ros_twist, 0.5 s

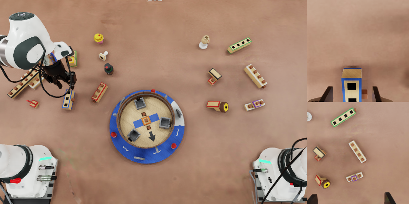R 495 -527 495, -15 3 -99, -3 -100 -3, 88. L 335 417 78, -26 0 -97, -5 -100 1, 55. Camera 0 1 849, 32 1 -95, 1 -100 0

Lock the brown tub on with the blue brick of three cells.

right_twist: {linear: {x: 0.000, y: 0.000, z: 0.000}, angular: {x: 0.00, y: 0.00, z: 0.00}}
right_gripper: {position: 0.088}
left_twist: {linear: {x: 0.000, y: 0.002, z: -0.002}, angular: {x: 0.00, y: 0.00, z: 0.00}}
left_gripper: {position: 0.056}
